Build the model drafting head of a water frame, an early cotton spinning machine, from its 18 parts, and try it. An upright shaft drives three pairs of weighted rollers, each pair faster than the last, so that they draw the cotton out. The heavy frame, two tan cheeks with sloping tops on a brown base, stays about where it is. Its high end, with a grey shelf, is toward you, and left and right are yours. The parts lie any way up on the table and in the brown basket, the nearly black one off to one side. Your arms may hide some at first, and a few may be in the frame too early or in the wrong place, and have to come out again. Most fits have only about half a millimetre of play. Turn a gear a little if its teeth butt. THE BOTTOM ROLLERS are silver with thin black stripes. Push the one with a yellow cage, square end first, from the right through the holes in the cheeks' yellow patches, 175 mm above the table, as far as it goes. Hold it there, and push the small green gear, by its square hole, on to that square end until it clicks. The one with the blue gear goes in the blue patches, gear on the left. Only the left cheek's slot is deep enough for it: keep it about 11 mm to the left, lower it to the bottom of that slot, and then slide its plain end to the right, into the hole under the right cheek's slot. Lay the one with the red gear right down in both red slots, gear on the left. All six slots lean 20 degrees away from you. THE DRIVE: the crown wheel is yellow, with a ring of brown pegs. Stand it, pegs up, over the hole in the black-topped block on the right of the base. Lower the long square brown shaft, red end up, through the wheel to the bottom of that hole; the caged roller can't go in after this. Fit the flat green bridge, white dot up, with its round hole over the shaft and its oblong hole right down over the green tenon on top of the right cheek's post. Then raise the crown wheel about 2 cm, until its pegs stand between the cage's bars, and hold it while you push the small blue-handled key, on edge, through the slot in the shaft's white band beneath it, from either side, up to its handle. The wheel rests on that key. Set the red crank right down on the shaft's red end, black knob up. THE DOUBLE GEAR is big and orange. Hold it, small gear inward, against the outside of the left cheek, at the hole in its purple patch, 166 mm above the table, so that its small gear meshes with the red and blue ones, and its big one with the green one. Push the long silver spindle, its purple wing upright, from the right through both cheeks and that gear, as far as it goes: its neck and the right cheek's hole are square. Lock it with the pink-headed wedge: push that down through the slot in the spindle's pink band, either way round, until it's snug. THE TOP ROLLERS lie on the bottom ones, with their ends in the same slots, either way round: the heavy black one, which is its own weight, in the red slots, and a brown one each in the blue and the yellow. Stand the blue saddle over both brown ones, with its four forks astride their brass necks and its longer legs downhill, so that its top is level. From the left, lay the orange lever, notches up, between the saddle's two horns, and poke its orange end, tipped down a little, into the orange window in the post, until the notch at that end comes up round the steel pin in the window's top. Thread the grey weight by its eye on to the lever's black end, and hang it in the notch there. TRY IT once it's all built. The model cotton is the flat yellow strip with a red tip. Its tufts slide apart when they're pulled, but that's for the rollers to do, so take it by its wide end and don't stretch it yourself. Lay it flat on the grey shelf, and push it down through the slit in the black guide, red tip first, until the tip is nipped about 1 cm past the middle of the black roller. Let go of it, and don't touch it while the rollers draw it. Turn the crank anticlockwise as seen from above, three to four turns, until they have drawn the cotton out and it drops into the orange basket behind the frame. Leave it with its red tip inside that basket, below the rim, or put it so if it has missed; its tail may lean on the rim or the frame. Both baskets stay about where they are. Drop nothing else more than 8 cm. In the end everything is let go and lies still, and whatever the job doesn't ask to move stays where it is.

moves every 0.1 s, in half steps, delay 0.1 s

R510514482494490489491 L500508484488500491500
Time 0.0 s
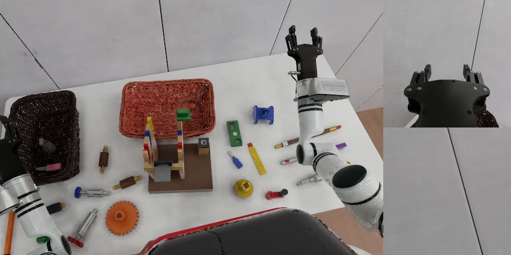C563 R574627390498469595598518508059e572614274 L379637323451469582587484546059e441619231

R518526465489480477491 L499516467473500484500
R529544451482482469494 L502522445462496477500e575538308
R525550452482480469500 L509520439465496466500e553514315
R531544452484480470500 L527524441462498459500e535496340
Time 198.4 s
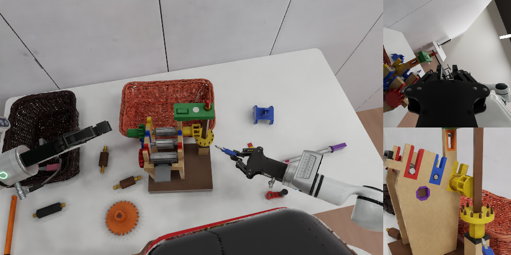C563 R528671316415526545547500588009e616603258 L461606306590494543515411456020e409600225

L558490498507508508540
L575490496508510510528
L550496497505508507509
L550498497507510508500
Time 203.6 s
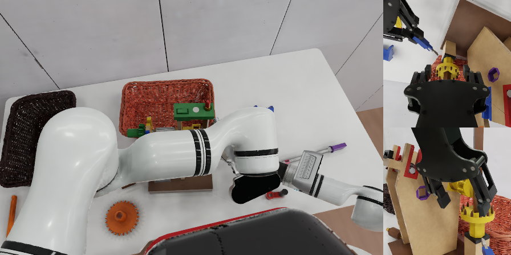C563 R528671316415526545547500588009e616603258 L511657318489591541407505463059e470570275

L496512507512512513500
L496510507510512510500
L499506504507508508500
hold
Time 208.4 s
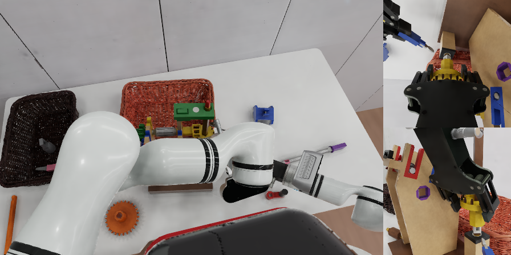C563 R528671316415526545547500588009e616603258 L509661324485586548405501470051e473568275

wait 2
R491500502
R484500507
R480498508500500502491
R486496507
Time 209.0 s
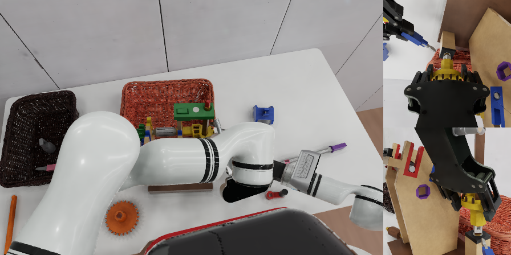C563 R526671317415526545547500588009e615604258 L509661324485586548405501470051e473568275

R490498506
R490500508
R486498509
R484498509
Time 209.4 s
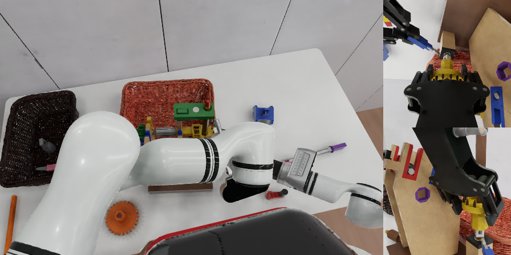C563 R524671318415526545547500588009e614604259 L509661324485586548405501470051e473568275

R490498506
R494496501
hold
hold
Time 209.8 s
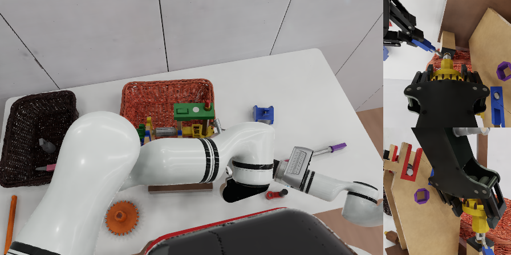C563 R523671318415526545547500588009e613605260 L509661324485586548405501470051e473568275

hold
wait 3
R498500502498498500507
R495500503
R493500505
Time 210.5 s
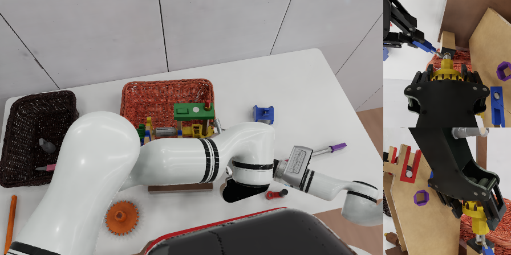C563 R522671319414526545547501588010e613604260 L509661324485586548405501470051e473568275

R493502503
R491502502
R489502504
R487502505
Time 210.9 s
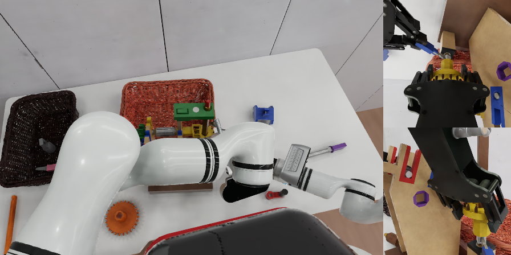C563 R521671320414526544546500589010e612605261 L509661324485586548405501470051e473568275

R486502509
R484502509
R484502507
R489502506
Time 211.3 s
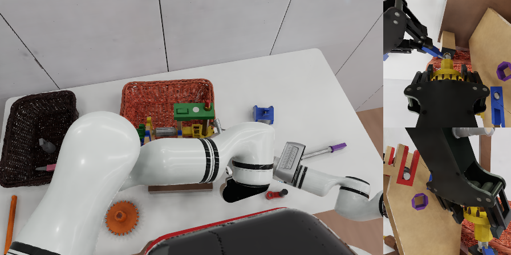C563 R518671321414526544546500589010e611605262 L509661324485586548405501470051e473568275

R489502506
R487504505
R489504506
R493502503
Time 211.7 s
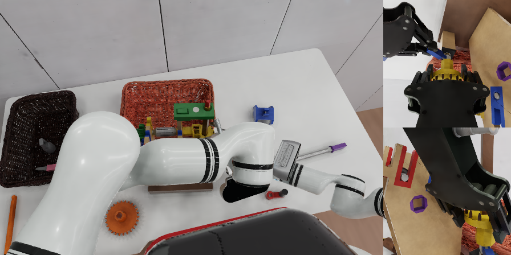C563 R516671322414526545546500589010e610606263 L509661324485586548405501470051e473568275

R496502501
R496500501
R496500501
R496500501
R496500501
R496500501
R494500501
R494500501
R496500501
R496500501
R494500501
R496500501
R496500501 L500500500500500500514
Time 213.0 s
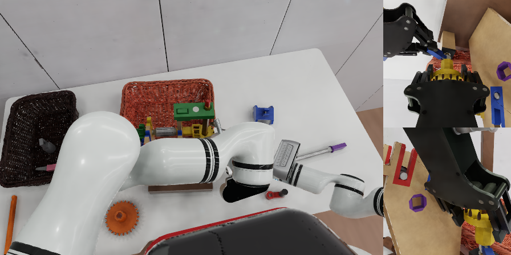C563 R516671322414526544546500589010e610606263 L509661324485586548405501470051e473568275

R496500501 L500500500500500500509
R494500501 L500500500500500500507
R494500501
R496500501
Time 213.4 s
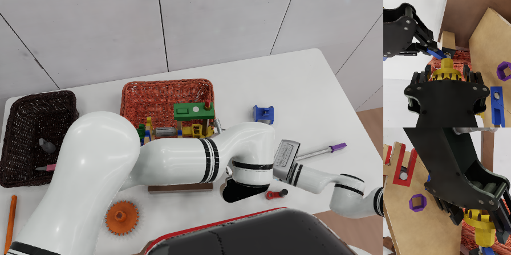C563 R516671322414526544546500589010e610606263 L509661324485586548405501470059e474568275

R496500501
R494500501
R494500501 L503488486
R496500501 L508478473
R496500501 L511470468
R494500499 L509470467
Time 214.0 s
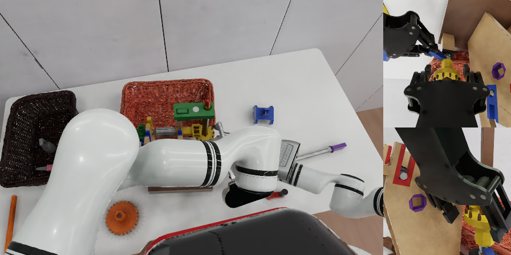C563 R516671322414526544546500589010e610606263 L510658319485586548405501470059e474566275

R494500499 L504482482
R496500501 L501492496
R496500501
R496500501
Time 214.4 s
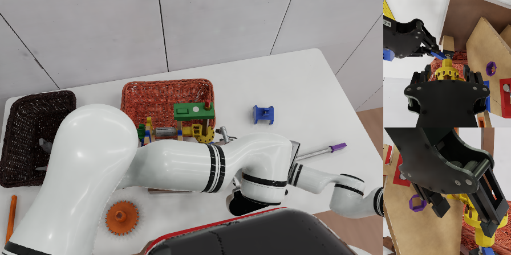C563 R516671322414526544546500589010e610606263 L511656317485586548404500470059e474565275

R496500501
R494500499
R494500499
R496500501
R496500501
R496500499
R496500499
R496500501
R496500501
R496500499498500500490
R498500500
R498500500500500500515
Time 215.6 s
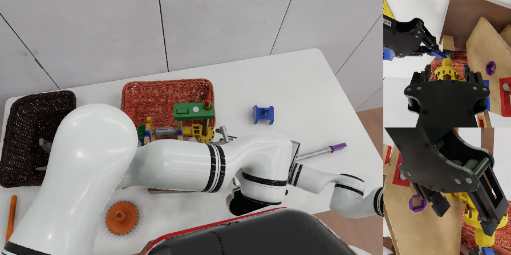C563 R516671322415527545546500589009e610606263 L511656317485586548405500470059e474564275

R498500500500500500515
R498500500500500500512
hold
hold
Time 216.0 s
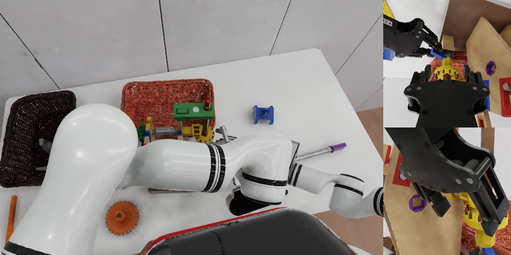C563 R516671322415527545546500589022e610606263 L511656317485586548405500470059e474564275

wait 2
R514496493
R525492487
R532494487
R521500490
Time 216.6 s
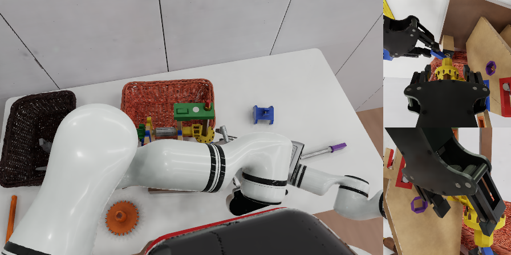C563 R519670321415526545547500589022e612605262 L511656317485586548405500470059e474564275

R514500491
R512498490
R516498491
R516500491
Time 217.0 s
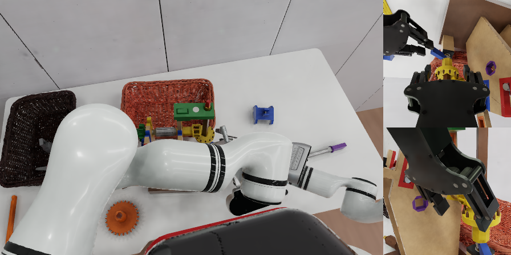C563 R522669320415526545547500589022e614603260 L511656317485586548405500470059e474564275

R514498491
R515498489
R510500492
R505502495
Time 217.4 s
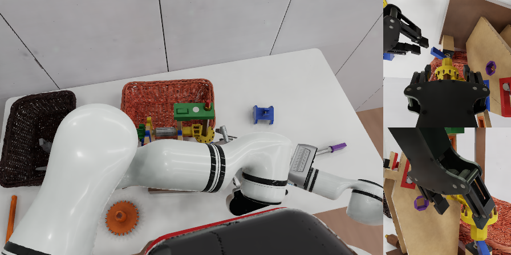C563 R524668319415526545547500589022e616602259 L511656317485586548405500470059e474564275

R501502496
R503502497
R503504497
R502504498
hold
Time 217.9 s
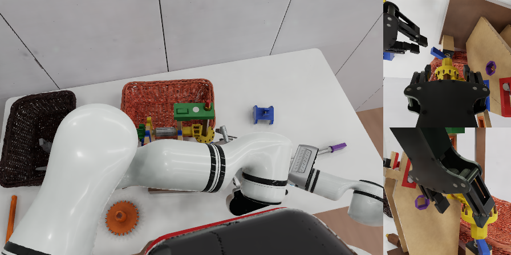C563 R524668318415527545546500589022e616602259 L511656317485586548405500470059e474564275

hold
hold
hold
R505502497487510503521 L506490493485498495500
R510504494476522505521 L509480486470496489500
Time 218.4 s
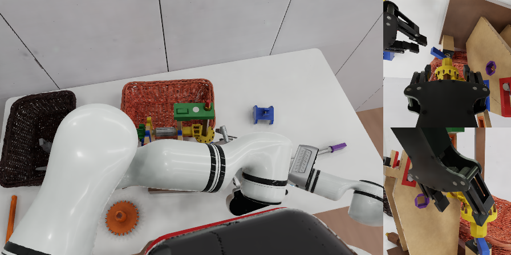C563 R524669318415528545548504588029e617602257 L511655316486589544404500471059e473564275

R515504495472528504514 L516474481467500481500
R518508494471530504500 L523478472470508477500
R518508494470530506500 L524476464475512474500
R516508491470530506500 L523472462477514472500
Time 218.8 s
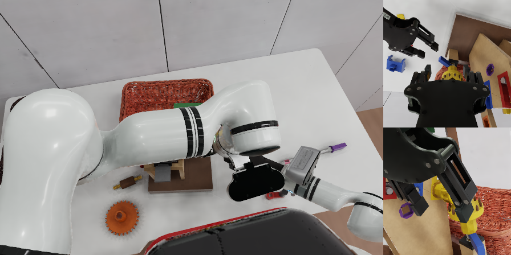C563 R527670317424535555564522574042e619602248 L516650310502597525403508475059e464561277

R516508491470530506500 L518468457477516472500
R515508489470530506500 L514464456475514472500
R515510487470530506500 L508458453475514472500
R511508486470530508500 L503454451477514474500
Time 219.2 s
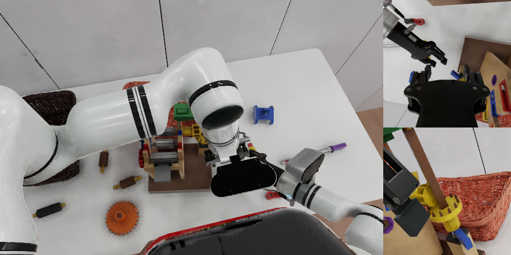C563 R530671316435544562576536554042e617605234 L521642300523597507404524485059e452562277

R511508486470528508500 L495450450479514475500
R511506488472526508500 L490448451479514475500
R506504491482518506500 L489466467485508484500
R504504491483516504500 L484466470485506486500
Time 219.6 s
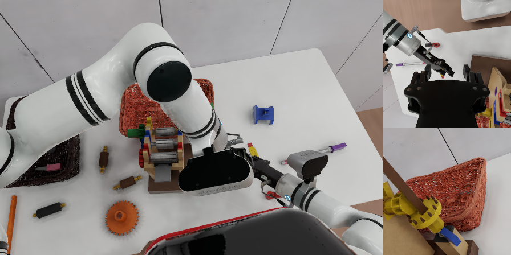C563 R532672314444552564582547533042e608610220 L520632291538592491408537490059e442563275

R510504494481520504500 L482456459483510482500
R507502495483520504500 L479456465485508482500
R508504493483518504500 L471460465487508485500
R509502496483518504500 L463456463487508485500e455518480
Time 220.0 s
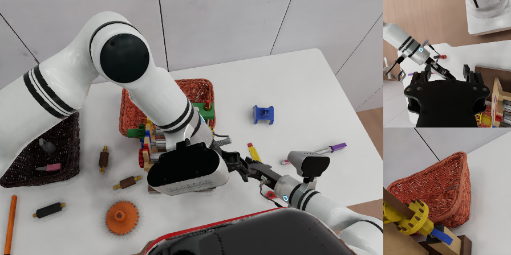C563 R534673312450560563583553516042e598614213 L516623284548585479412547493059e435564272

R509502496483518502500 L457454462487508483500e454518478
R505500497489512502500 L471474475492504490500
R505500497489512504500e493504503 L461482481495500495500
R509502496485516503500e494506507 L448476476495502493500
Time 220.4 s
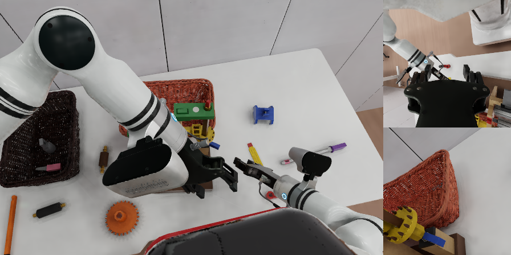C563 R535673312455565562583556500042e591616211 L510616278554580472416554493059e427566269

R510502494484514500500 L434474475495502493500
R505500497489510502500 L456484484
R506500499489512502500 L453496492502498500500
R509502496485516503500 L438502494505498503500
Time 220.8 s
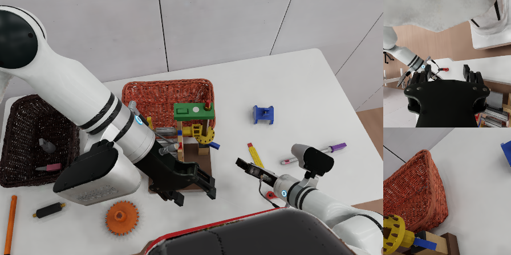C563 R537674310460570559582556490042e589617212 L501612274556578471418556493059e420566264

R509502496483518502500e498508518 L422504493505496505500
R505500497489512502500e520504521 L450504495503496503500e471508473
R507500497492508500500 L451512501507494506500e473510472
R511504494485514501500 L439520505510492508500
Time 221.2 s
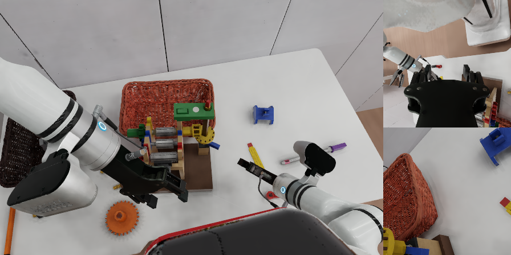C563 R538675309465575555578556474042e588619215 L488613274554580476416554494059e412566257

R511502494483516502500 L425524508512490513500
R502498498489510504500e522504529 L448516505507494508500
R504500499489512504500e533502534 L449518507508494508500
R513502497488512499500 L440522511512490513500
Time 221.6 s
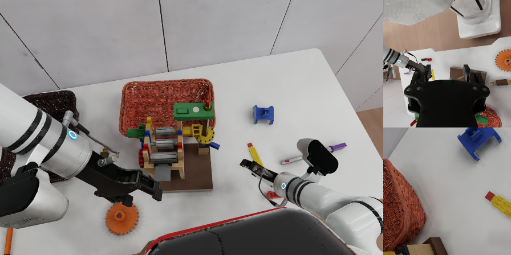C563 R540676308468580551573555459042e588620219 L476616275550585484413549494059e406566250

R513502495484514500500 L429526515515488516500
R505500497489510502500e519502533 L453518510510492508500
R501498496489510504500e529500537 L451520510510492510500
R513502495487512501500 L441522516513492513500
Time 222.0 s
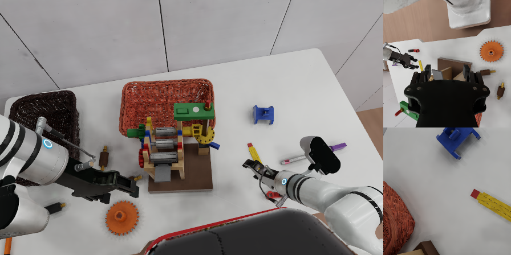C563 R541677306471585545568551447042e590621225 L465620277543590494410543492059e401565243

R513502495484516500500 L428526519515490516500
R503502497489510502500e521498535 L452518512510492510500
R501500496489510504500e532494540 L452518512510490510500
R516506493485512501500 L441520518513490513500e487510464
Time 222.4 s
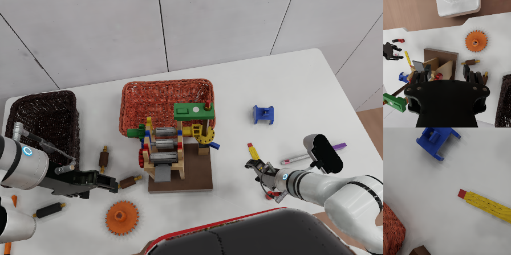C563 R543677306474588540562547437042e592621231 L455624280536593503407536491059e399564237

R518506494483516502500 L426524519517488518500e487510458
R508502493489510502500e519494533 L456516507510492510500
R506502493487510501500e526490539 L455514509510492510500
R514504493484514500500 L441516518513490515500
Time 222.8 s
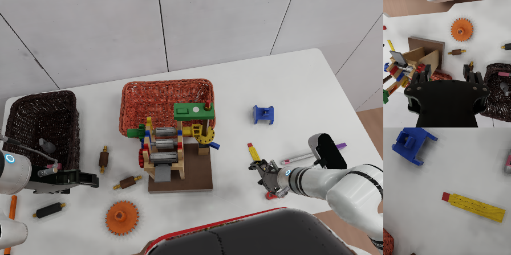C563 R545678304476591533554541426042e595621238 L443627284526595516405528487059e396566229

R516506493481518502500 L429520517515488518500
R511506488481518504500 L429518517517490518500
R513506488481518504500e512492527 L427516517517488518500
R513506488483516504500e519490527 L431514515517488516500
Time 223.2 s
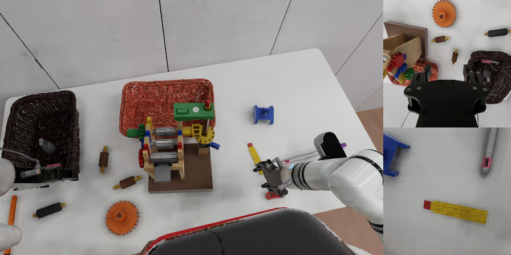C563 R548680301477595523541530414042e595620243 L429630288512595528403517482059e395566221

R521506490483516502500 L431512514517488518500
R521508486479520503500 L430510513517488518500
R517508487481518504500 L438508513515490516500
R517508487483516502500 L440508511515490516500
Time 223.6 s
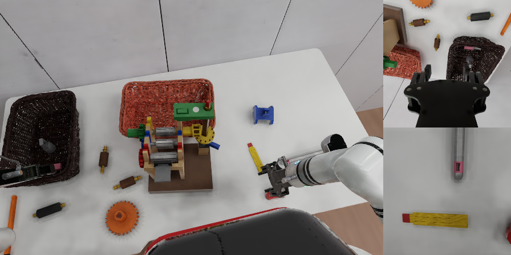C563 R552681299477597513529520406042e597619247 L415632292497592540403508476059e394568213

R518508485483516502500 L446506511515490516500
R517508487485514503500e514492509 L455506509513490513500
R513506488489510502500e515492507 L466504507510494510500
R509502496494506501500 L483506502505498505500
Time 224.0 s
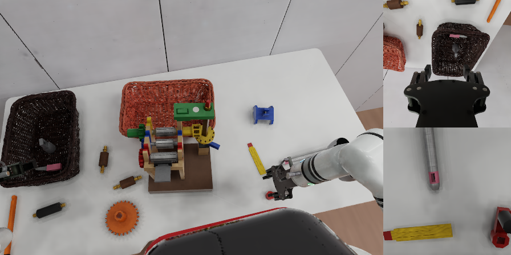C563 R555683297477597506519510402042e598619248 L406632294486587548405501470059e395570209

R510504492494506501500 L496504499
R516506491491508502500 L502504498
R517508487491510502500
R517506489492508500500
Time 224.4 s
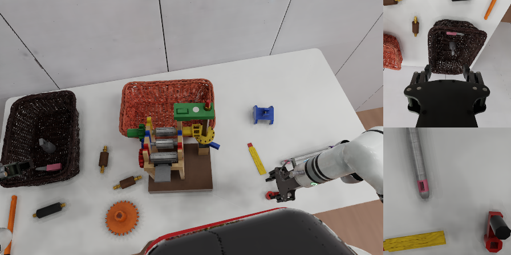C563 R557684295476597502515506401042e599618249 L405632294485586549405500470059e395570207

R513506488492508500500
R512506492494508501500
R512504492493506503500
R510504492494506501500
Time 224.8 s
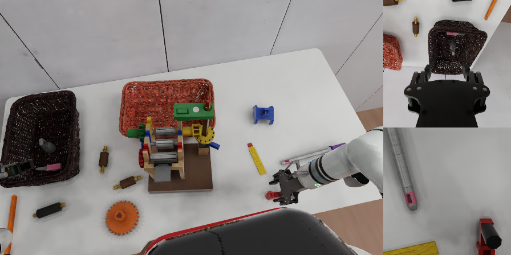C563 R558685293475597498510501400042e599618248 L405633294485586548405500470059e395570207

R507502495
hold
hold
hold
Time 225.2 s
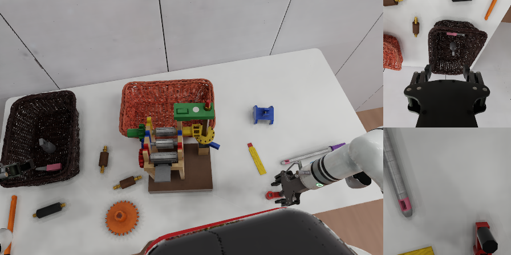C563 R559685292475597497508499400042e599618248 L405633294485586548405500470059e395570207

R498516502
R493528503
R490530500500498500500
R492526500
R494520501
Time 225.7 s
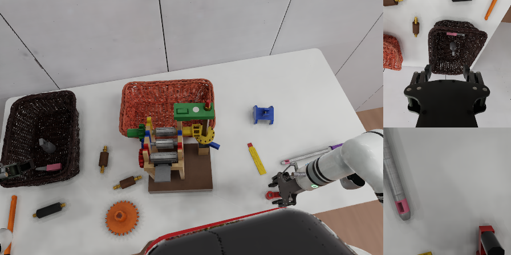C563 R558691293475597497509499400042e598619248 L405633294485586548405500470059e395570207

R496516499
R494514499
R494516499
R494516499e506496499
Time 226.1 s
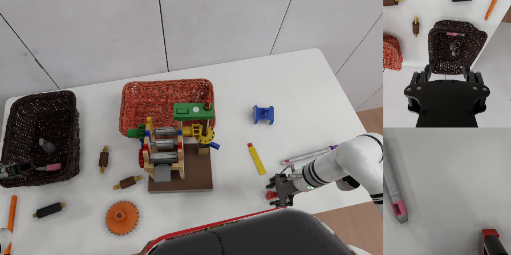C563 R557694293475597497509499400042e598619247 L405633294485586548405500470059e395570207

R496512499e510496502
R502506500500500500460
R502502500500500500460
R500500500500500500469
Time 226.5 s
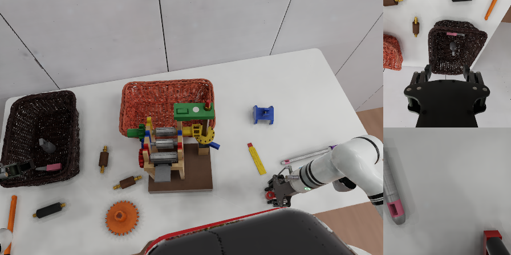C563 R557695293475597497509499400022e598619247 L405633294485586548405500470059e395570207

R500500500500498500479
R500500500500498500479
R500500500500500500479
hold
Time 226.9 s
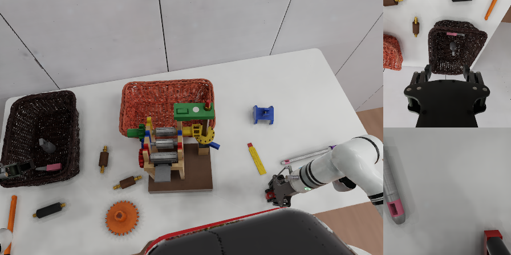C563 R557695293475597497509499400022e598618248 L405633294485586548405500470059e395570207

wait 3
R500474502
R500448502
R486428526502502500490
R474420541502506500490
R461414557504508501490
